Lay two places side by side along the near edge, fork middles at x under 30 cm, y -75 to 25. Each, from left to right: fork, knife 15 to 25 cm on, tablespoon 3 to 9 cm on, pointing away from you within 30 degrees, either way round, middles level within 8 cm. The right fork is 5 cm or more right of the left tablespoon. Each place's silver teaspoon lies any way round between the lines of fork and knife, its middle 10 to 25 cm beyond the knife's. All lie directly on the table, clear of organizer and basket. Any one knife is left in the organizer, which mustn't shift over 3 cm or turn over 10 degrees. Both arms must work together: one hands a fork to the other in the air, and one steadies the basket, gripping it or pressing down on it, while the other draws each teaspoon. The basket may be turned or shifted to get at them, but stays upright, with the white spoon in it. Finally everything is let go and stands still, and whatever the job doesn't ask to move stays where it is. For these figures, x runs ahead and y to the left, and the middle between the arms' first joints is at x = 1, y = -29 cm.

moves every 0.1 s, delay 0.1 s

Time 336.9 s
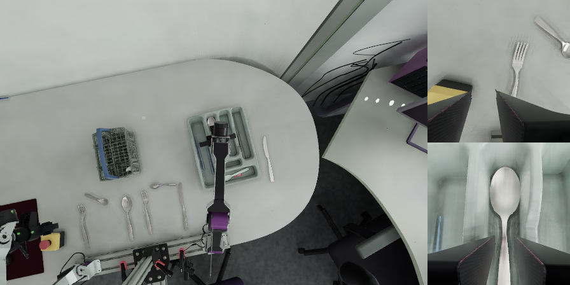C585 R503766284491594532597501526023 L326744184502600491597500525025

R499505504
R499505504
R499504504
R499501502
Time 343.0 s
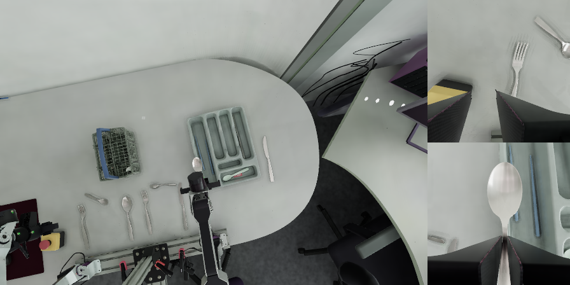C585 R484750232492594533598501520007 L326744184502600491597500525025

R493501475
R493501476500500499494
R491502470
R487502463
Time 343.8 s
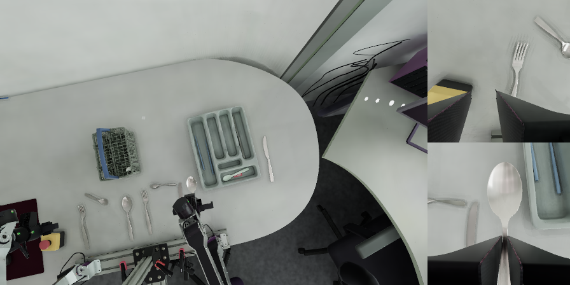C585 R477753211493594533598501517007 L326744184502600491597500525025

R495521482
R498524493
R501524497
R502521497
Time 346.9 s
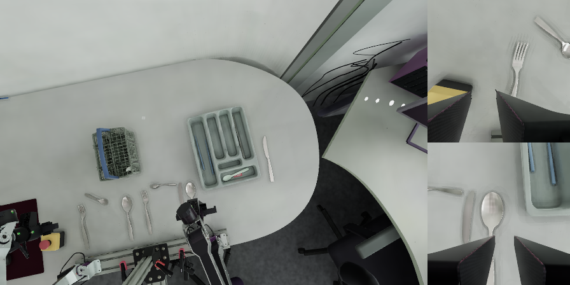C585 R483752208493594532598500521023 L326744184502600491597500525025

R534497516499503501500
R535500516498503500500
R522501510498503500500
R522501511498503501500
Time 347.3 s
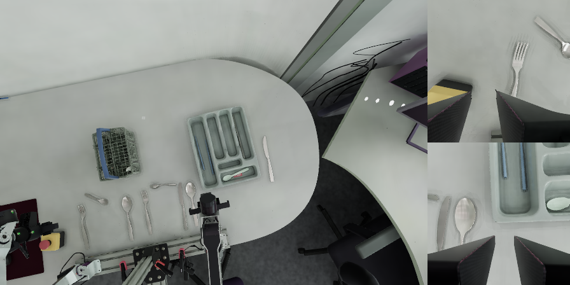C585 R496750213494595531598500519023 L326744184502600491597500525025

R528501514
R536501517498502500500
R523501510
R522502511
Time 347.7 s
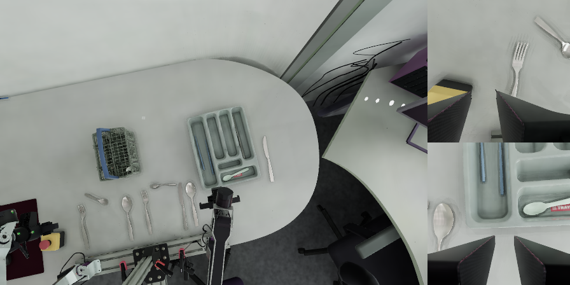C585 R506751218495596529598500519023 L326744184502600491597500525025

R527501514
R535502516498502500500
R522501511
R522502511
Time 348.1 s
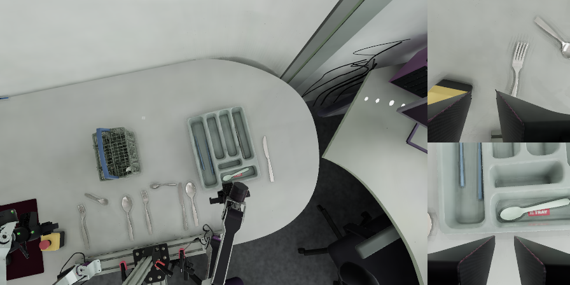C585 R517751223495596528598500518023 L326744184502600491597500525025

R528501514499500501500
R535502517498502501500
R522502511
R522502511
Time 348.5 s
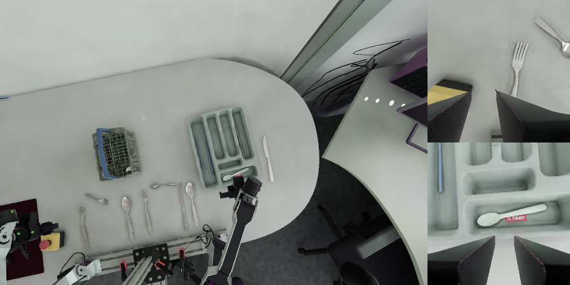C585 R527751228496596527598500518023 L326744184502600491597500525025

R528501514499500500500
R535501517
R523501511
R523502510498501501500
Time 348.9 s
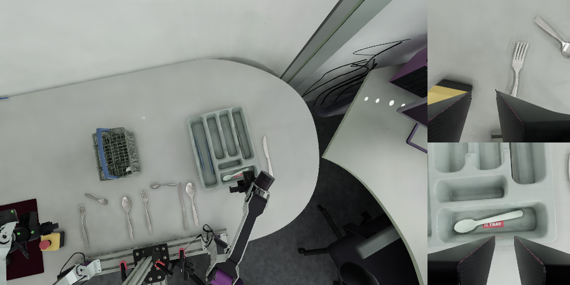C585 R538751233496596526598499518023 L326744184502600491597500525025

R527502513
R535502517498500501500
R523502512
R523502512
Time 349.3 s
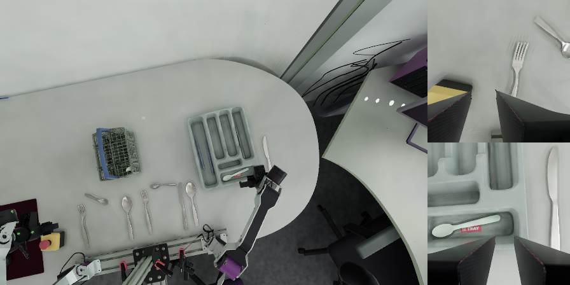C585 R548751238496597524598499518023 L326744184502600491597500525025

R527502513499500501500
R532502515
R523502511499501500500
R518503509
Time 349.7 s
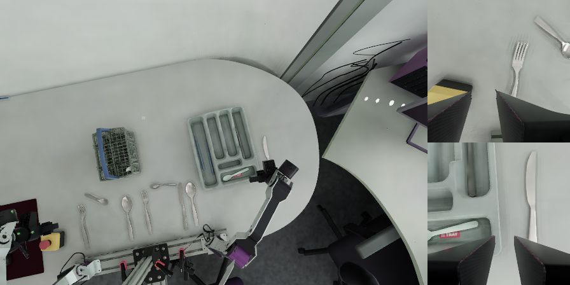C585 R558752243496597523598500518023 L326744184502600491597500525025

R516504508499500501500
R515505506
R513505505
R510504504
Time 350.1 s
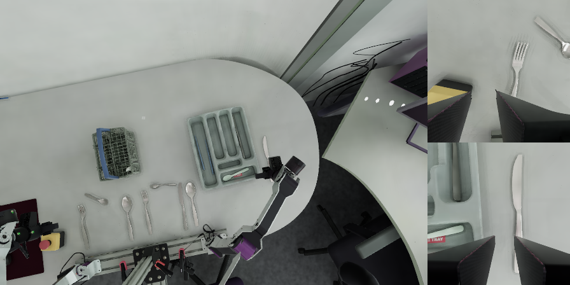C585 R564753246496597522599500517023 L326744184502600491597500525025

R508503503499500500500
R507503503
R507502503
R508503502
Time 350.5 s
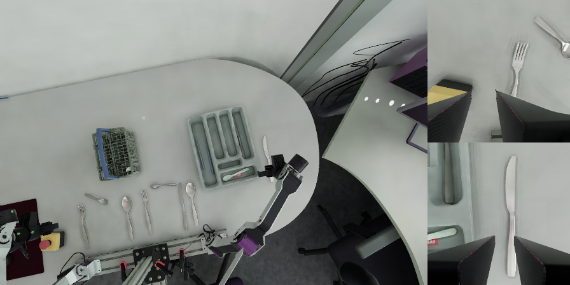C585 R567754247496597522598500517023 L326744184502600491597500525025

R506503501
R503502501
hold
hold
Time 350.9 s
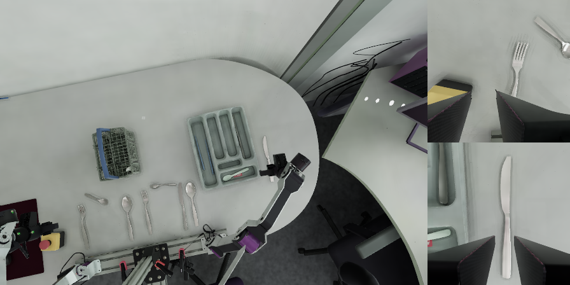C585 R569754248496598522599500517023 L326744184502600491597500525025

hold
hold
hold
hold
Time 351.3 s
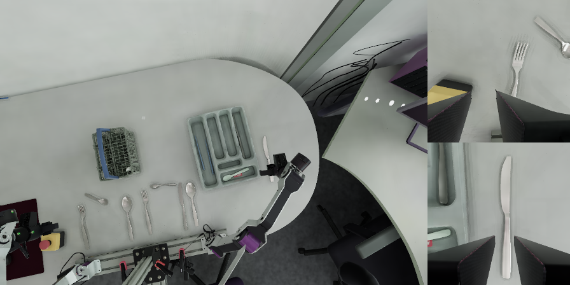C585 R569754248496598522598500517023 L326744184502600491597500525025

hold
R500507502
R500514504
R500522507
R498525507499499501500
R498523506
